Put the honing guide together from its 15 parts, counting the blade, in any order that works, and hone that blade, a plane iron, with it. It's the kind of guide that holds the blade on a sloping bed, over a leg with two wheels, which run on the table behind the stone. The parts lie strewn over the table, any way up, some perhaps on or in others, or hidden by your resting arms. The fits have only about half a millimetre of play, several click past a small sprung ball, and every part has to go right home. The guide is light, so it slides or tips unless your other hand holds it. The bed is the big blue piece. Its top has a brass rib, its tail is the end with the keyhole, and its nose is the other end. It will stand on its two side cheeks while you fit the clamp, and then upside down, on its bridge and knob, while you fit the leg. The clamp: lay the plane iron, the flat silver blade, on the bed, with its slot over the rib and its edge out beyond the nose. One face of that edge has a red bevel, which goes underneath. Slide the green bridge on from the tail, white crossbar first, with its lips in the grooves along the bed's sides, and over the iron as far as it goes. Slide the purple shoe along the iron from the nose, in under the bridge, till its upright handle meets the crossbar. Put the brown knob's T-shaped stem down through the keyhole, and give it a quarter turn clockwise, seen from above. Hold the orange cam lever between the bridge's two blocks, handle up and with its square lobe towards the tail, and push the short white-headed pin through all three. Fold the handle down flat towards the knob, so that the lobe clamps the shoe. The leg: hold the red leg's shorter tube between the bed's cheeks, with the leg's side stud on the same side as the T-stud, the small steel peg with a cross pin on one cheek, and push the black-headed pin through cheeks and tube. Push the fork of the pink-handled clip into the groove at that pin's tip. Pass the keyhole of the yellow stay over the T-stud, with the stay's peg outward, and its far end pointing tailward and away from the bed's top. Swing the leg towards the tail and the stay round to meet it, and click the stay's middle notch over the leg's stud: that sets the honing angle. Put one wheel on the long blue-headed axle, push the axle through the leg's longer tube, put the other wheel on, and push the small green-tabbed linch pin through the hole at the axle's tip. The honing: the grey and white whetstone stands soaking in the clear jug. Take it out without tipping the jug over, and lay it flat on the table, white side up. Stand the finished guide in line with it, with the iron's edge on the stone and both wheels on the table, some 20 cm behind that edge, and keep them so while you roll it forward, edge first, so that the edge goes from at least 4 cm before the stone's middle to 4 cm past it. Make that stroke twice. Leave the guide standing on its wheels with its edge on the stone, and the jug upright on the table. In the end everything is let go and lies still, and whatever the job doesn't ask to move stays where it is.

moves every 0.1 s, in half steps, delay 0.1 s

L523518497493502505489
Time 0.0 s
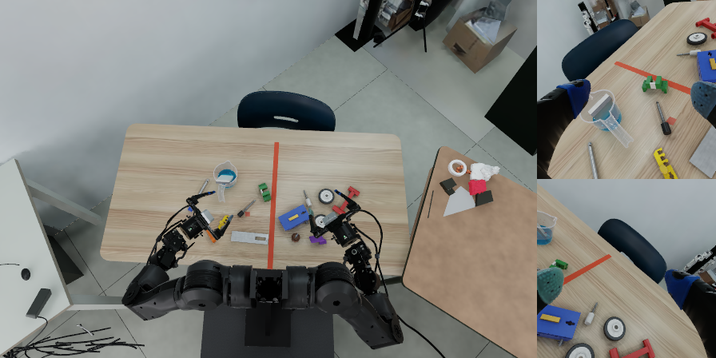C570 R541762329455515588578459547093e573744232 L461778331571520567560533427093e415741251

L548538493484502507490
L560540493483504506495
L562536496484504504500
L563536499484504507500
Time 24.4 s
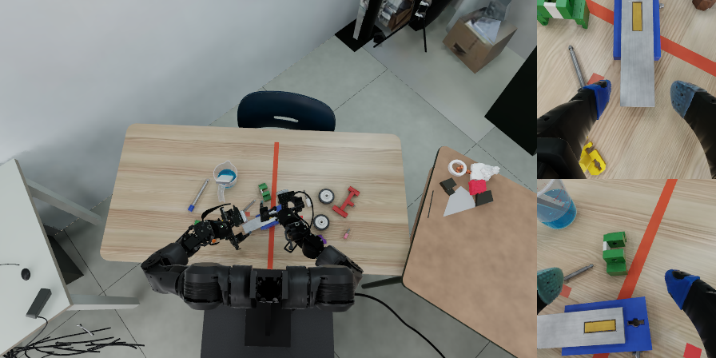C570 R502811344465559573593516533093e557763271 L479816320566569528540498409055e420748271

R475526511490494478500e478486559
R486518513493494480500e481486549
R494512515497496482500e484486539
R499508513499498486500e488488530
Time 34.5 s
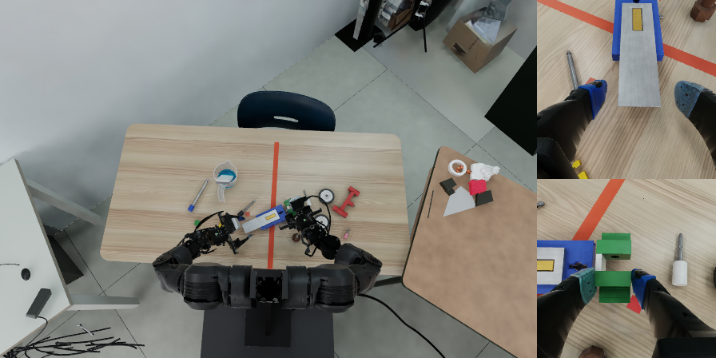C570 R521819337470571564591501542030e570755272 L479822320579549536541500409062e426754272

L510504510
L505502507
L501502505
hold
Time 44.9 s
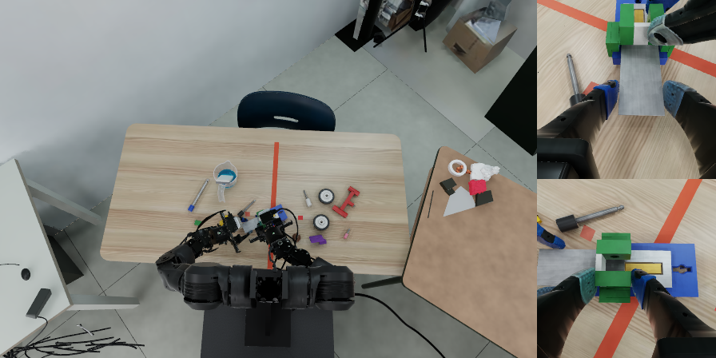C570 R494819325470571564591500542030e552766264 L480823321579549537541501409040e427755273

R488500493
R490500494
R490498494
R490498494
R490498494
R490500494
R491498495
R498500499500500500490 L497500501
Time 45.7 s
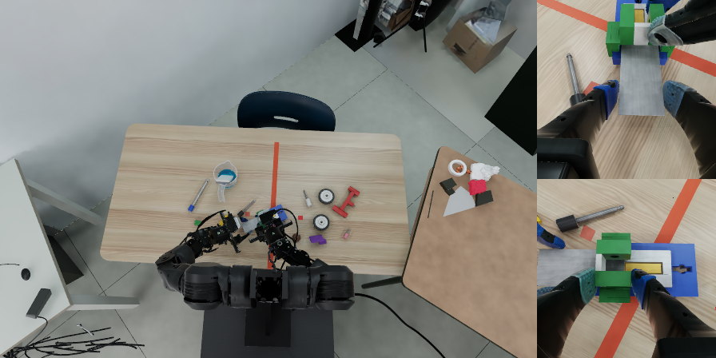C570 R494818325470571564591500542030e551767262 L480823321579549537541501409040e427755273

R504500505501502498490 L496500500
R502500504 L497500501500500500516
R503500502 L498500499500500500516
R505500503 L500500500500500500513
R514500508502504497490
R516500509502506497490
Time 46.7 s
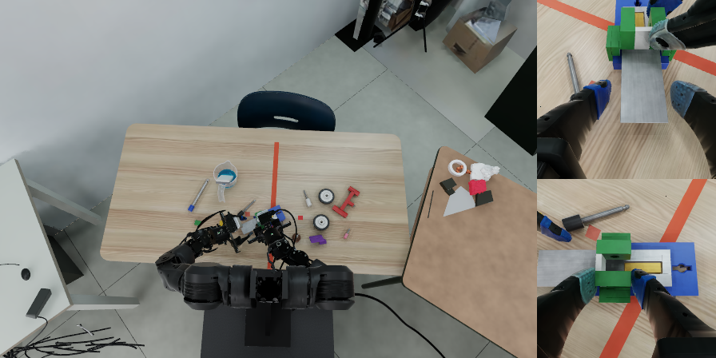C570 R492818324470571564591501542030e550767262 L480823321579549537541502409054e427755273

R505500503 L486488492
L477480487
L470482485
Re490502485 L474494490
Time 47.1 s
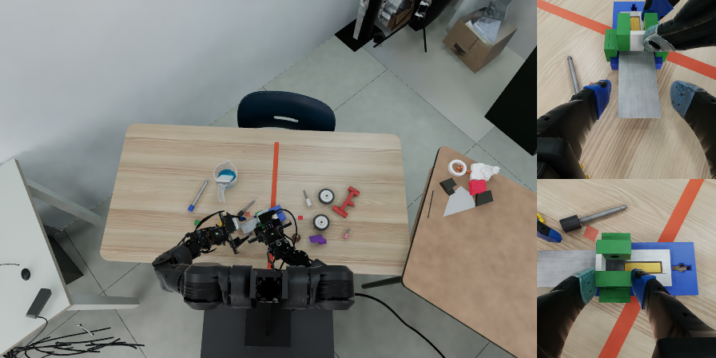C570 R493818325470571564591501541030e550767262 L479820320580548536540501408054e425753272

Re489502482 L479494492
L481492493
R493500496 L481492493
R497500498 L481492493
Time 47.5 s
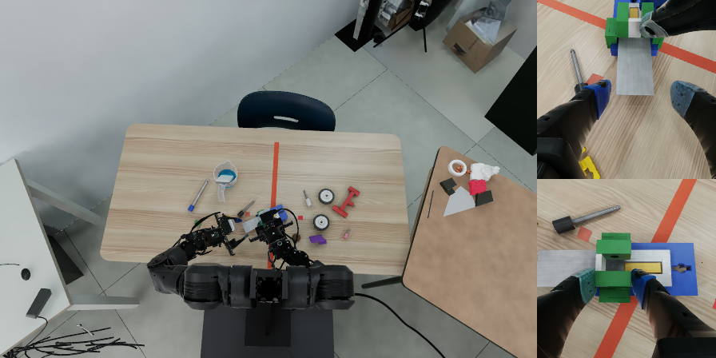C570 R494818326472571565592500540030e549767260 L476819318579549536540502408054e422751270

R497500498 L482492494
L482492494
L484492495
L489494498
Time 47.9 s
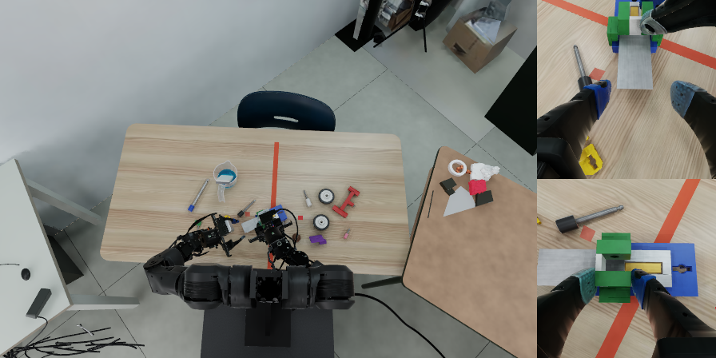C570 R494818325471571564591500541030e549767260 L473818317579550536540502409054e421749270

Re494502490 L493498500
Re494502490 L496498500
hold
hold
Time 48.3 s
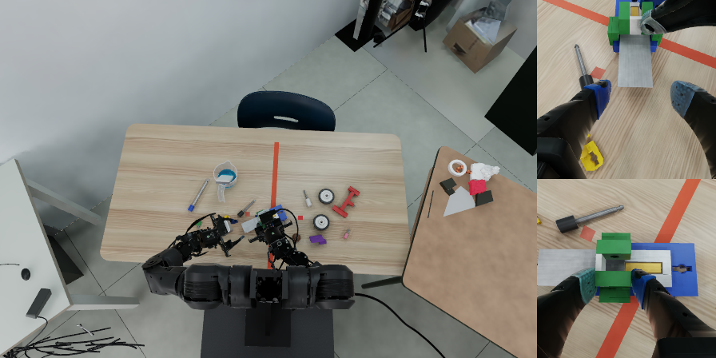C570 R494818325471571564591500540030e548767259 L472817317579550536540502409054e420749269

hold
hold
hold
hold
R500500500500500500516
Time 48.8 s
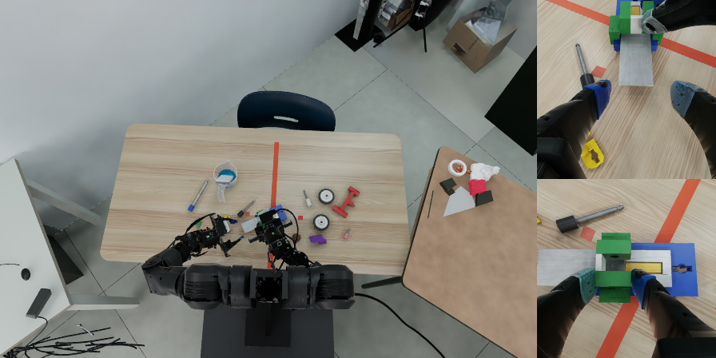C570 R494818325471571564591500541030e548767259 L472817317579550536541502409054e420748269

R500500500500500500516
R500500500500500500513
hold
hold
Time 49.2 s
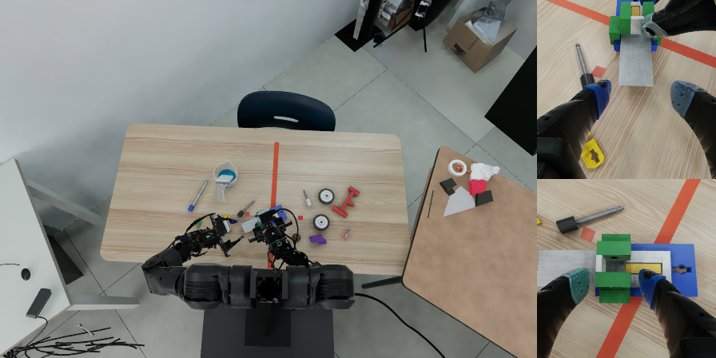C570 R494818325471571565591500541044e548767259 L472817317579550536541502409054e420748269

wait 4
R508484486
R516468472
R521460464
R520462461
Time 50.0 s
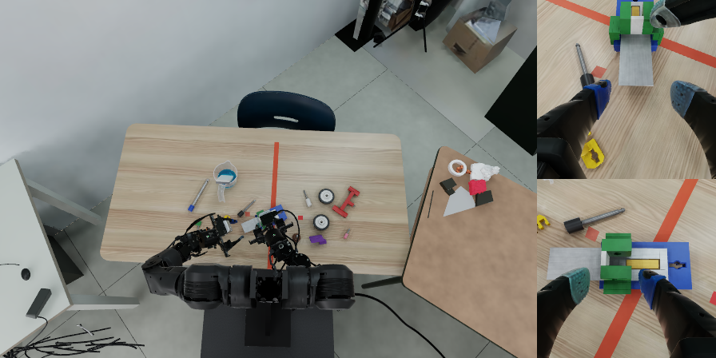C570 R495814322470570565591501540044e551766256 L472817317579550536541502409054e420748269

R510478474
R504494489e501498482
R502502497e494500487
R502502497
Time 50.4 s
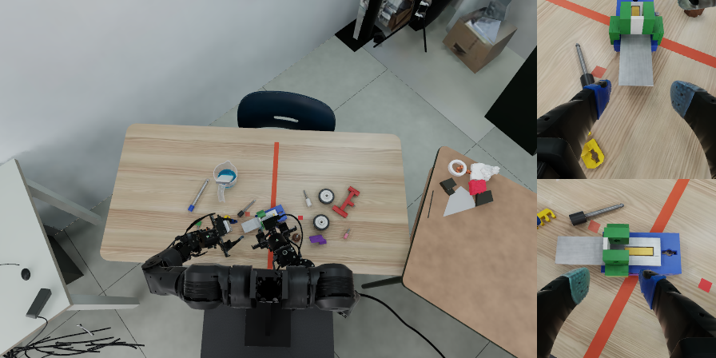C570 R497810318471570565591500541044e554765253 L472817317579550536541502409054e420748269

hold
hold
R526496503510494490483
R549490507521486480483
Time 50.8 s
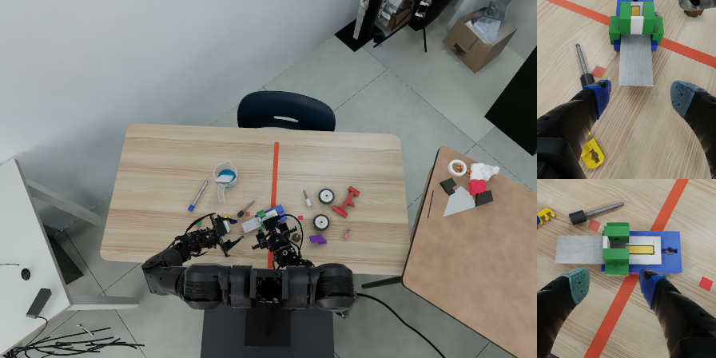C570 R497810318471570565591499541041e555765252 L472817317579550536541502409054e420748269

R563492504522480474491
R558492499520478473500
R555494497518476473500
R550496494518476473500
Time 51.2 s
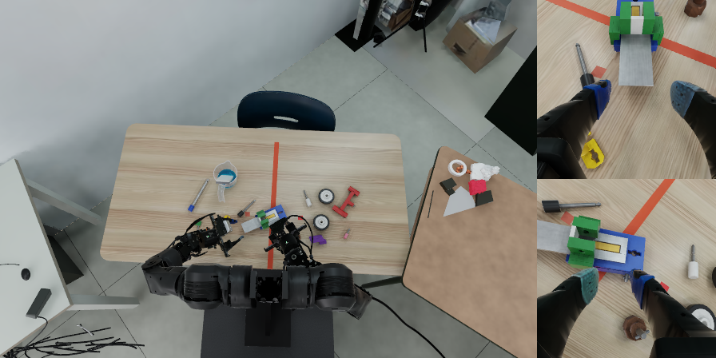C570 R508807320473564572583478551028e564761252 L472817317579550536541502409054e420748269

R549498491516474472500
R546502487511472472500
R546504485511472472500
R544504484511472472500
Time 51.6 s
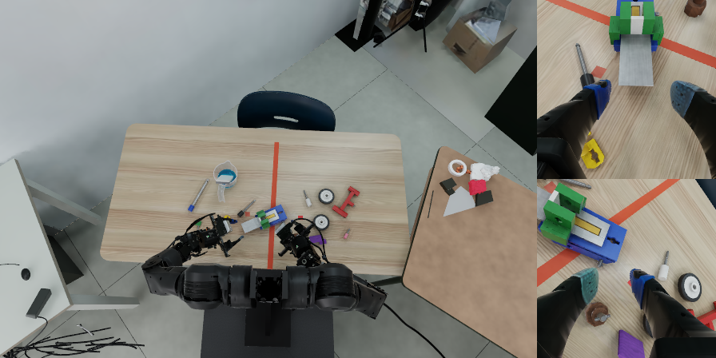C570 R517807319472561574567457560028e572755253 L472817317579550536541502409054e420748269

R542510478507472472500
R542512476504472472500
R541514473502470473500
R542516471502470473500
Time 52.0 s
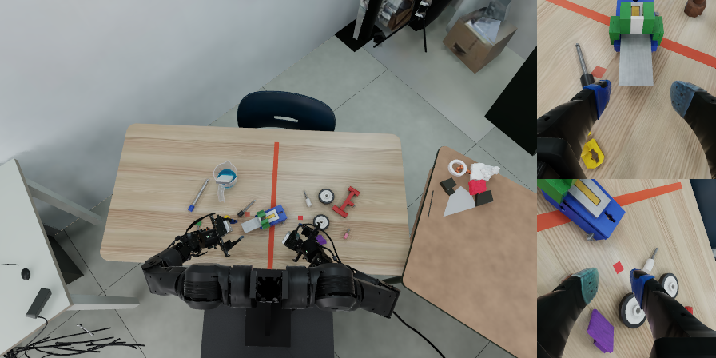C570 R525808315469562572545443569028e579748253 L472817317579550536541502409054e420748269

R545520470500470472500
R547524467498470471500
R549524466495472472500
R544522468494476478500
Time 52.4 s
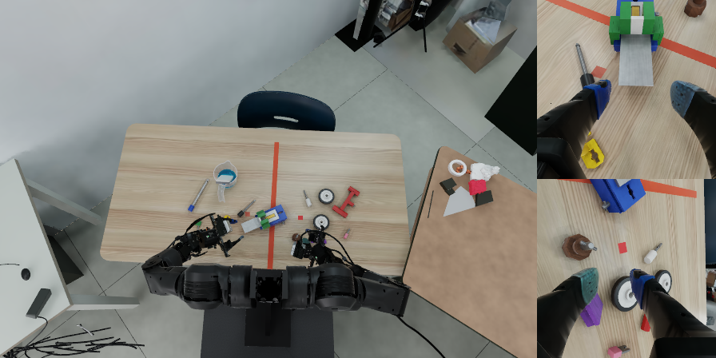C570 R533811310466567566519437575028e584741254 L472817317579550536541502409054e420748269

R536518474494480483500
R531516479495486485500
R523512483497488489500
R520510486499490490500
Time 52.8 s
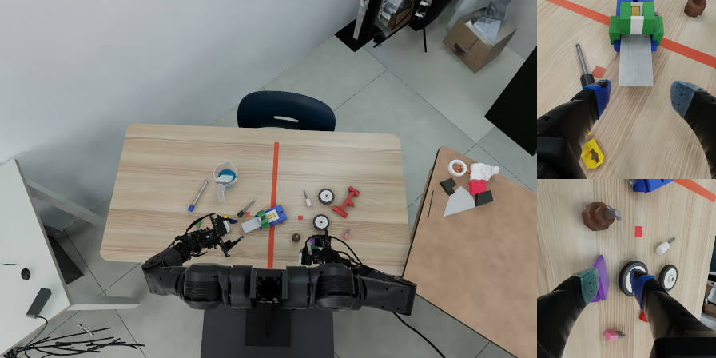C570 R539814305466573559502438578028e587737255 L472817317579550536541502409054e420748269

R517510487498492492500
R515510486497494494500
R514508487497492494500
R514508487495492493500
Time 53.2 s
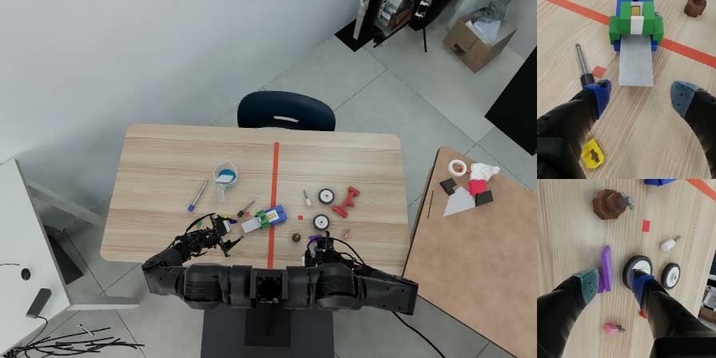C570 R542816304466575557496438579028e587736255 L472817317579550536541502409054e420748269

R516508488497494494500
R510504494
R505504496
R501502498
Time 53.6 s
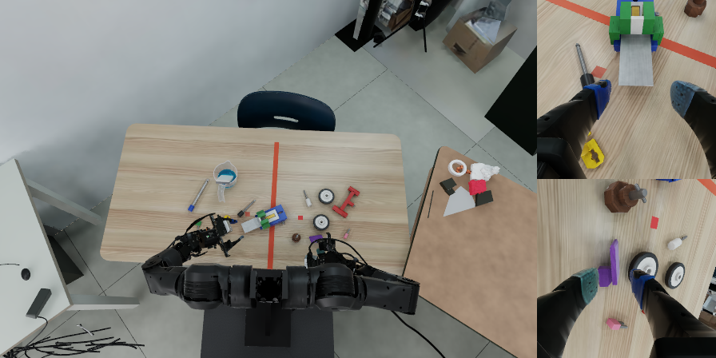C570 R544817302467577555491440579028e588735255 L472817317579550536541502409054e420748269

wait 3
R497506501
R495510504
R492512507
R491510508500498500500
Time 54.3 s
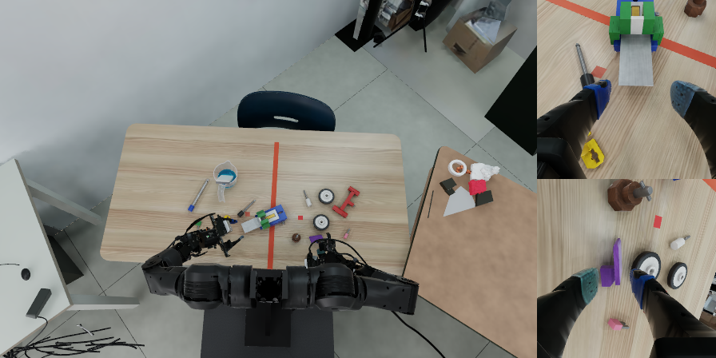C570 R544818302468577554491440580028e587736255 L472817317579550536541502409054e420748269

R492512509
R492512509
R492512509502498501500
R491510508
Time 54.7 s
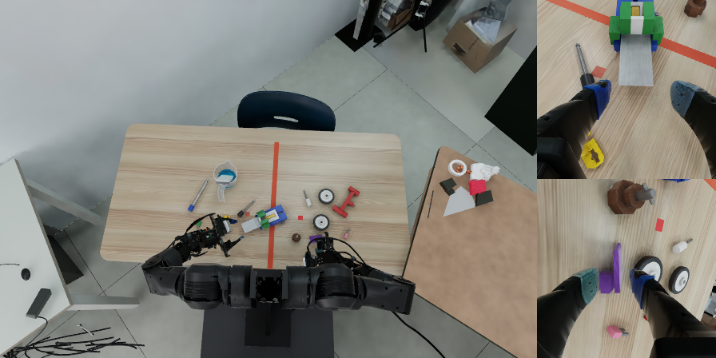C570 R543820303467577554490440579028e586738256 L472817317579550536541502409054e420748269

R492512509
R491512508
R491512508
R491512508500498500500
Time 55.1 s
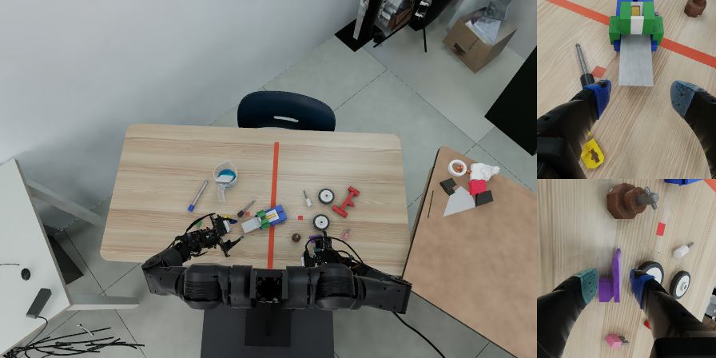C570 R541823305467577554489440579028e585741256 L472817317579550536541502409054e420748269

R491510511
R491510511
R492512509502498501500
R493508505
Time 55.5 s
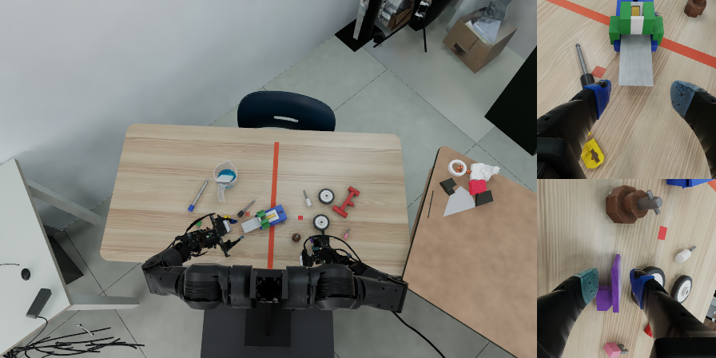C570 R540825306466577554489440579028e583743257 L472817317579550536541502409054e420748269

R498502503
R498498503
hold
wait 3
R499500502500500500472
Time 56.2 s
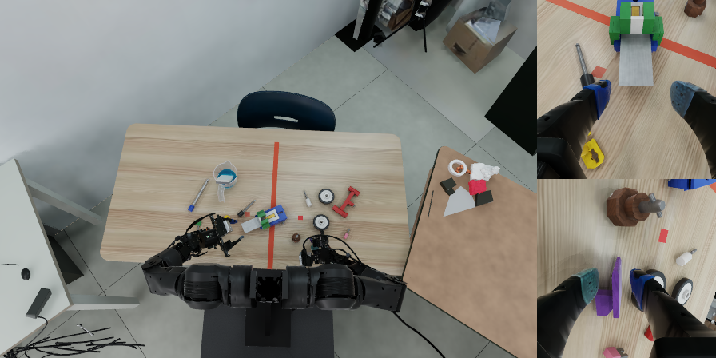C570 R540826307466577554488439579028e583744257 L472817317579550536541502409054e420748269

R500500500500500500472
R500500500500500500487
R499502497500500500495
hold
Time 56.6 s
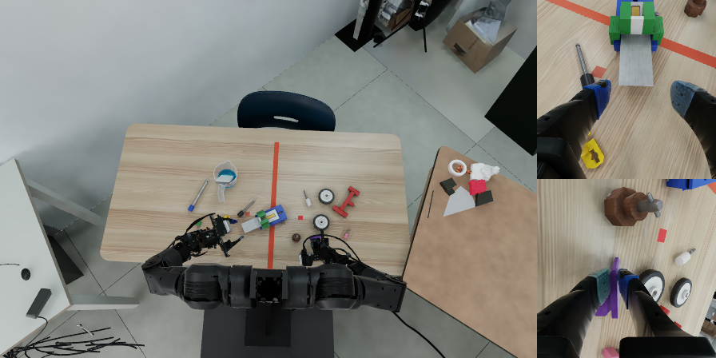C570 R539826307466576554488439578006e583744257 L472817317579550536541502409054e420748269

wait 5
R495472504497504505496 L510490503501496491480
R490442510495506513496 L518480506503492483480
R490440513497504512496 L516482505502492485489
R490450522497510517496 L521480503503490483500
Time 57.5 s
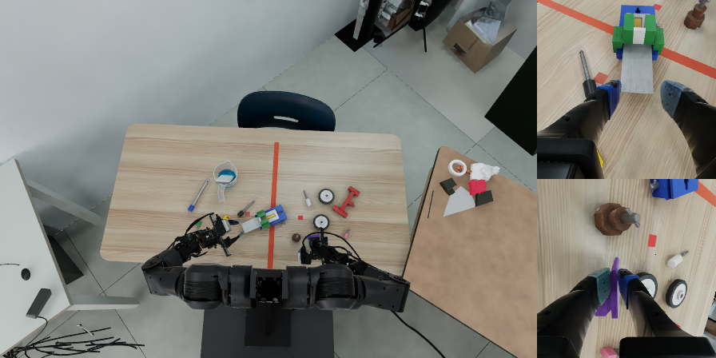C570 R537820308462576553494440580005e584742257 L473815318581545539544500410035e420749268

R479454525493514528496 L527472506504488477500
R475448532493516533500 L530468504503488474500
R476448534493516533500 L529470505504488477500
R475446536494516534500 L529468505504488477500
